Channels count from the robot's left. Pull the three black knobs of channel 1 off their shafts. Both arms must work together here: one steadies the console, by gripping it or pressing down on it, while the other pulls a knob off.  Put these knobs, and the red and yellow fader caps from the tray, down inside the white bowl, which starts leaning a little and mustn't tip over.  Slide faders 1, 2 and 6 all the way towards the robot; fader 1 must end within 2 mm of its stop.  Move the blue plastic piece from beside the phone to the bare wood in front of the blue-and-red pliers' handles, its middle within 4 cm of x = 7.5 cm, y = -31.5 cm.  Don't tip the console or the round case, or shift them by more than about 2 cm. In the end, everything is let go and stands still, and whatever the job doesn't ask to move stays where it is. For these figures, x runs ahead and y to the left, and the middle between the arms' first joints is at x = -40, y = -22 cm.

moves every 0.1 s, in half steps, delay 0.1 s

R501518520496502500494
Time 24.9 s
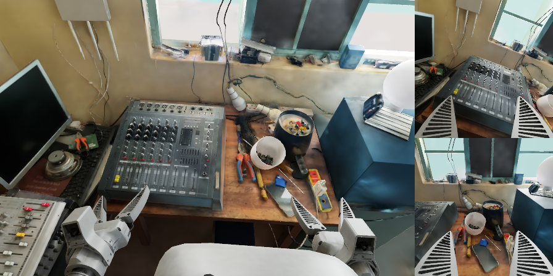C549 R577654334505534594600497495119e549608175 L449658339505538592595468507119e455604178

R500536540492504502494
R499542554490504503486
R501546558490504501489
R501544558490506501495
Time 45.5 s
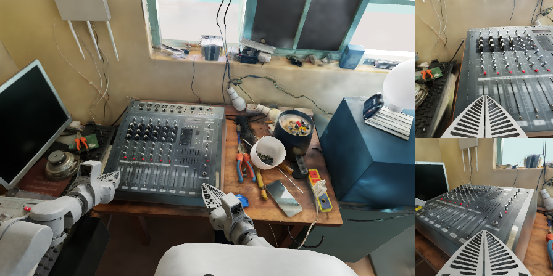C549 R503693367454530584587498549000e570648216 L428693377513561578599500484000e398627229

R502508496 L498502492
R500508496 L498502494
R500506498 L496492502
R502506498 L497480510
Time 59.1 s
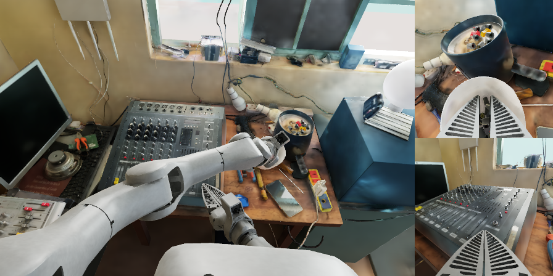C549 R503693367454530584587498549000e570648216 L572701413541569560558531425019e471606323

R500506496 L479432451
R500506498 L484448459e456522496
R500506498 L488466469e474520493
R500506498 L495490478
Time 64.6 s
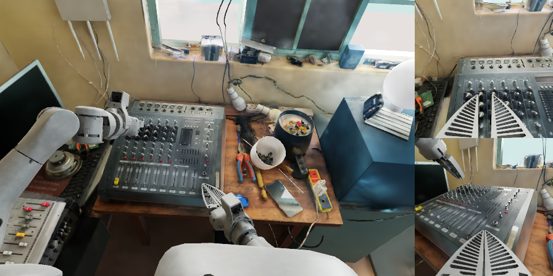C549 R503693367454530584587498549000e569648216 L440671418508570571599500488023e391607287

R500506498 L466518510
R500506498 L461520518
R502506498 L469526516
R502506498 L479526513
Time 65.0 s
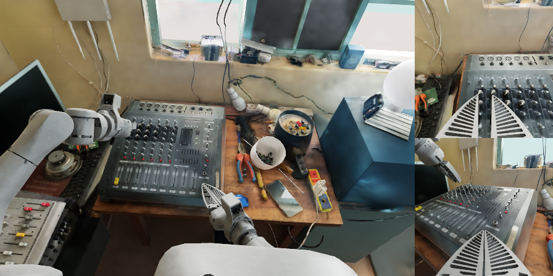C549 R503693367454530584587498549000e569648216 L433676420508571570599500490023e390606286

R500506498 L489526511
R500506498 L495528510
R500506496 L498526508
R500506496 L500524508
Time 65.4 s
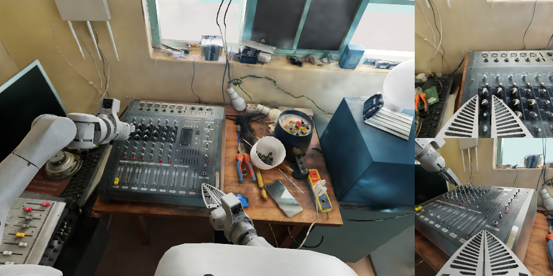C549 R503693367454530584587498549000e569648216 L431681422507571570599500490023e391607287

R502506498 L498516508
R502506498 L498510506
R500506498 L498504504500498502477
R500506498 L500500504500498502477
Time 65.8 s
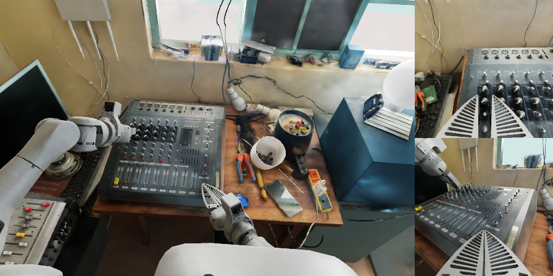C549 R503693367454530584587498549000e569648216 L431684422507571570600500490017e392608287

R500506498 L502500504502500500491
R500506498 L502500504502500500491
R502506498 L502498504502500500491
R502506496 L500498504
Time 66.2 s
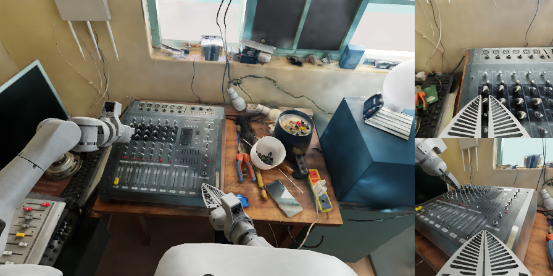C549 R503693367454530584587498549000e569648216 L431685422506571570600501491010e392608287

R500506496
R500506498 L500496504
R500506498 L500496502
R500506498 L500488500
R502506498 L502482500
R502506498 L502472498
R500506498 L500466494
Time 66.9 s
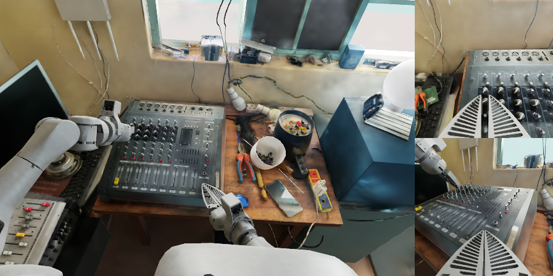C549 R503693367454530584587498549000e569648216 L431682422506570571600500491010e391608287

R500506498 L498456492
R500506498 L497448490
R500506498 L498462492
R502506496 L498480498e500502498
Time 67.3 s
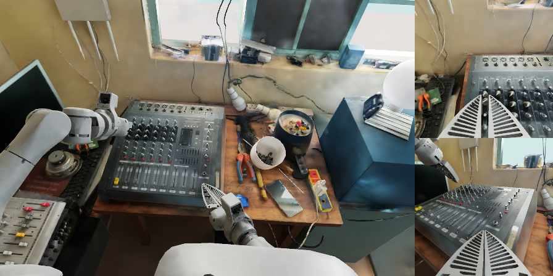C549 R503693367454530584587498549000e569648216 L431674420506571571600500491010e390606286

R502506496 L500492500e504508500
R500506498
R500506498
R500506498 L496500502
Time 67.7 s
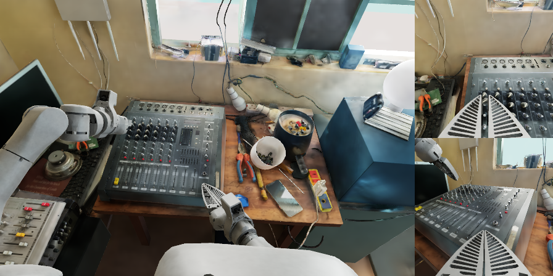C549 R503693367454530584587498549000e569648216 L431672420507571571600500491010e390606286

R500506498 L496500502
R502506498
R502506498
R500506498
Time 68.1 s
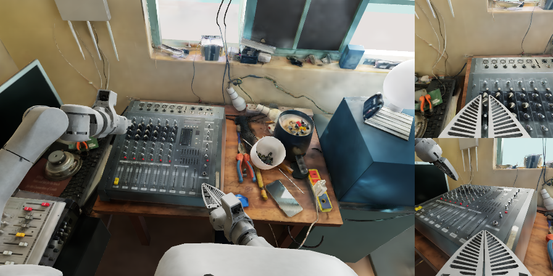C549 R503693367454530584587498549000e569648216 L431672420506570571600500491010e390606286

R500506498
R500506496
R502506498
R502506498
R500506498
R500506498 L526498497500506500491
R500506498 L554496493502514500491
R500506498 L570496492502518498491
R502506498 L572494492502518498491
R502506496 L570492494504518500491
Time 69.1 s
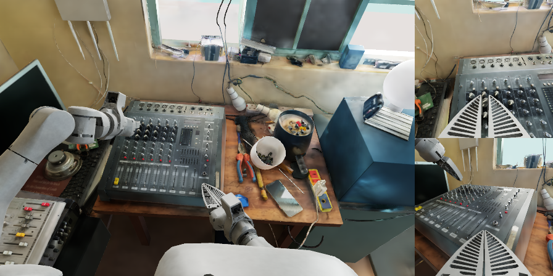C549 R503693367454530584587498549000e569648216 L441672419513570570598500482010e390606286

R500506496 L572494494504518500491
R500506498 L574494492504518498491
R500506498 L574490494504516498491
R502506498 L572490496504516500491
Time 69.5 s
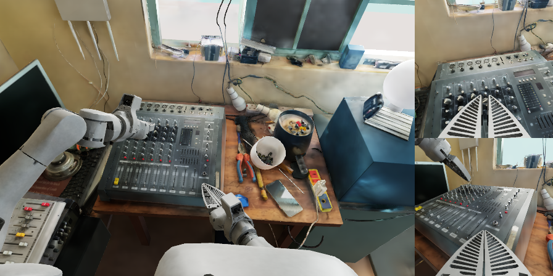C549 R503693367454530584587498549000e569648216 L457671416523568570595501468010e392607289

R502506498 L576492496504516500491
R500506498 L574494494504516502491
R500506498 L574496492502516504491
R500506498 L574496494502514504491
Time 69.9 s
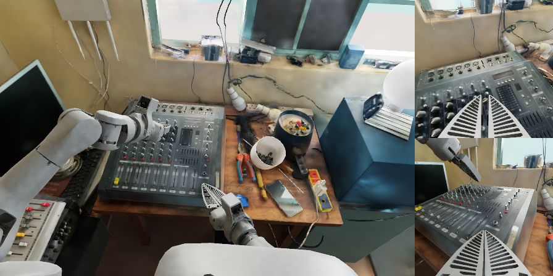C549 R503693367454530584587498549000e569648216 L472672415529567568591503458010e395609293

R500506498 L574494496504512504491
R502506498 L574496494504512506491
R502506496 L576496494504514506491
R500506496 L574494494504514504491
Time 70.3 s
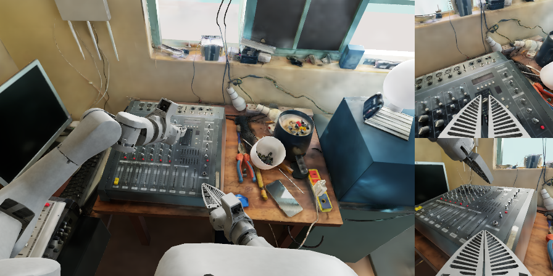C549 R503693367454530584587498549000e569648216 L484672413532567567587507451010e399611298

R500506498 L574496494504514504491
R500506498 L576498494504514506491
R502506498 L574496494504512506491
R502506498 L572496496502512506491
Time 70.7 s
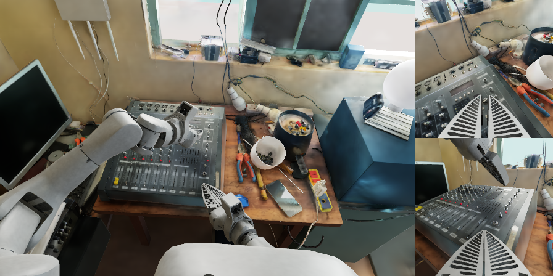C549 R503693367454530584587498549000e569648216 L501672411536566566581513442010e407613304

R500506498 L572498496502514506491
R500506498 L572496496504512506491
R500506498 L572498494504512504491
R502506498 L572500494502514504491e536486536
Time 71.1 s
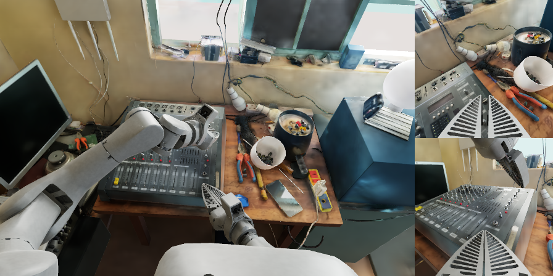C549 R503693367454530584587498549000e569648216 L516673409539566564574518436010e414613311

R502506498 L570498496502512506491e536482536
R500506496 L570492502504510506491
R500506498 L574496498504510504491
R500506498 L570502496504510504491
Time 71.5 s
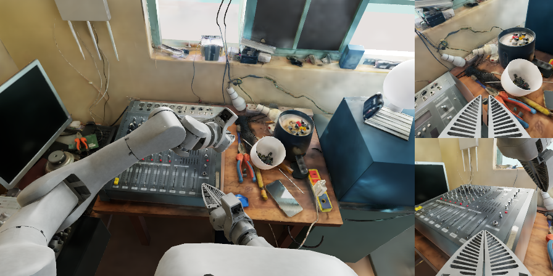C549 R503693367454530584587498549000e569648216 L530674408541567562568522430010e423612317

R502506498 L570508494502508506491
R502506498 L572512494502506504491
R500506498 L570514494502506504491
R500506498 L570518494500506504491e559490523
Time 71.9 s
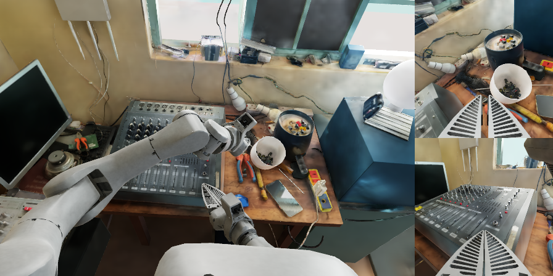C549 R503693367454530584587498549000e569648216 L542677406542568561564526427010e432612321

R500506498 L572516496500504504491
R502506498 L568512498502502504491
R502506496 L568518498502504504491
R500506496 L570524496502504504491
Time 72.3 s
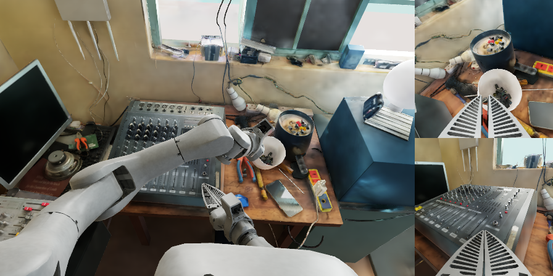C549 R503693367454530584587498549000e569648216 L555682405541569560560529426010e445611324

R500506498 L564520498500502504491
R500506498 L554532507
R502506498 L547546517500502500491
R502506498 L531536514
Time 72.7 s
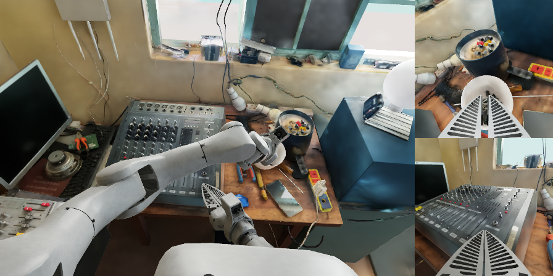C549 R503693367454530584587498549000e569648216 L568691406540570559558531425010e459609325

R500506498 L519536521
R500506498 L516550531
R500506498 L512554533
R502506498 L514544531
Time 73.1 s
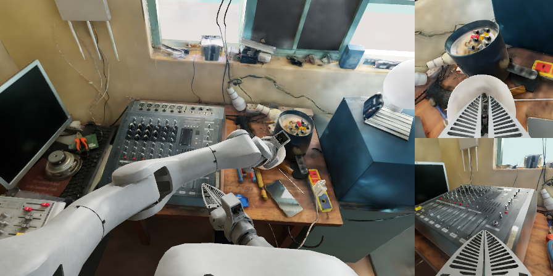C549 R503693367454530584587498549000e569648216 L571701411540570559558530425010e468607324

R502506498 L512534527
R500506496 L509528522
R500506498 L507520516
R500506498 L507512512
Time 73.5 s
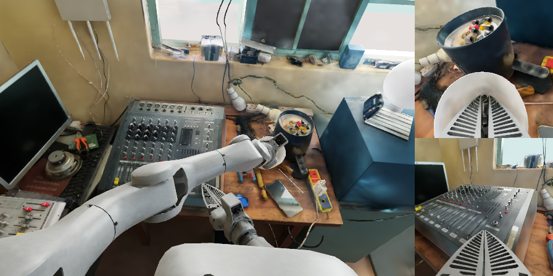C549 R503693367454530584587498549000e569648216 L572707415540570559558530425010e476605322

R502506498 L504504506502500500514
R502506498 L502500502502500500505
R500506498 L500500502500500500509
R500506498
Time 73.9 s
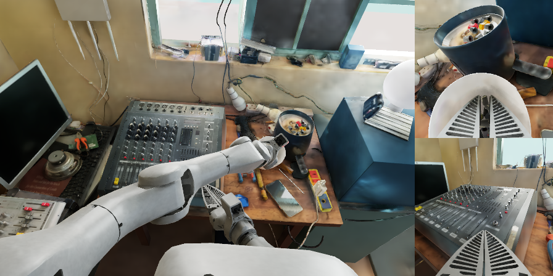C549 R503693367454530584587498549000e569648216 L573708416540569560558531425017e479604321

R500506498 L498490496
R502506498 L496480492
R502506498 L487464479
R500506496 L482452467
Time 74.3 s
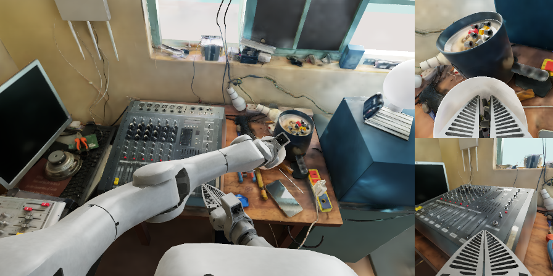C549 R503693367454530584587498549000e569648216 L573704415541569560558531425019e475605322

R500506498 L480440459
R500506498 L477434453
R502506498 L482446461
R502506498 L484462469
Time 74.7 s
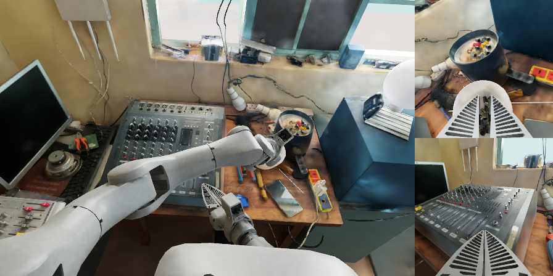C549 R503693367454530584587498549000e569648216 L570689406541569560558531425019e462609324

R500506498 L491484480e484514495
R500506498 L495500490e496510494
R500506498 L498508494
R502506498 L502504496
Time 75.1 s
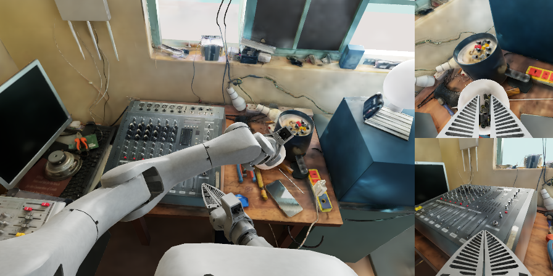C549 R503693367454530584587498549000e569648216 L569686404540569560558531425019e459610324

R502506498 L500504498
R500506496
R500506498
R500506498
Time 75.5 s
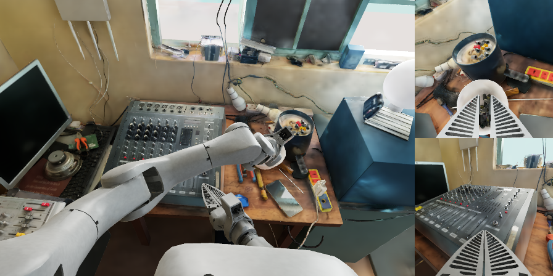C549 R503693367454530584587498549000e569648216 L569687404540569560558531425019e458610324

R502506498
R502506498
R500506498
R500506498
R500506498
R502506498 L474486503500498496500
R502506498 L448472507498494492500
R500506496 L456482506498494496500
R500506498 L456486504498494496505
R500506498 L446474505498494492505
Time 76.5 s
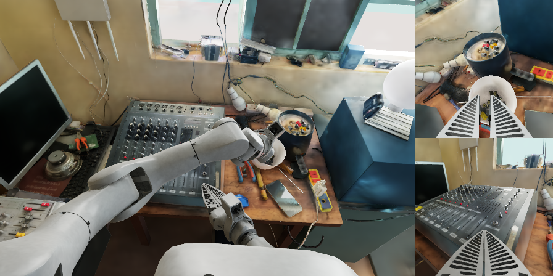C549 R503693367454530584587498549000e569648216 L561682405541568560562527426021e449612323

R502506498 L432470510498492492500
R502506498 L432474508498490492500
R500506498 L432476508498490492500
R500506498 L434480506496492494500e443498489
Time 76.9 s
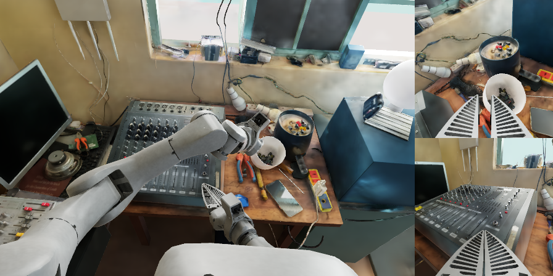C549 R503693367454530584587498549000e569648216 L550676407542567562568522430023e440614321

R500506498 L430486508496490494500e445496489
R502506498 L425488512498488496500
R502506496 L426492510498488496500
R500506496 L428498508498488496500
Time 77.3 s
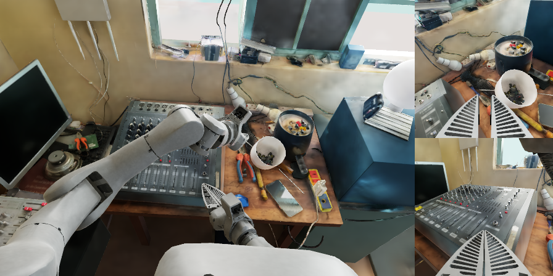C549 R503693367454530584587498549000e569648216 L536672409540567563574518435023e429614318

R500506498 L426502508498486496500
R500506498 L426502506496486496500
R502506498 L428502506496488494500e451490479
R502506498 L426502508498488496500e451486479
